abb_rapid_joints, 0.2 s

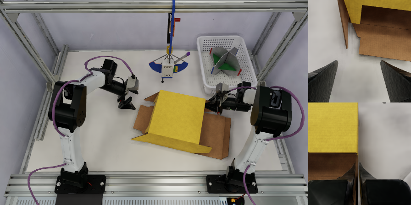R joints -13 113 57 -29 -79 -85, 349 -222 70, 24 96 -18, 97 -24 0, 2. L joints -13 119 82 -41 56 76, 378 97 69, -7 -83 -55, -100 9 -1, 82. Camera -167 1 954, 51 1 -86, 0 -100 -1
T_ROB_R: MoveAbsJ [-13.3,113.3,57.4,-28.9,-79.4,-85.0], vmax, fine, tool0;
T_ROB_R: g_MoveTo 2.3;
T_ROB_L: MoveAbsJ [-13.1,118.6,82.2,-40.8,56.1,76.4], vmax, fine, tool0;
T_ROB_L: g_MoveTo 82.5;

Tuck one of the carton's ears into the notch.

T_ROB_R: MoveAbsJ [-13.1,113.9,57.3,-28.9,-78.8,-84.5], vmax, fine, tool0;
T_ROB_R: g_MoveTo 0.0;
T_ROB_L: MoveAbsJ [-14.0,121.0,86.3,-44.4,55.3,76.9], vmax, fine, tool0;
T_ROB_L: g_MoveTo 83.9;
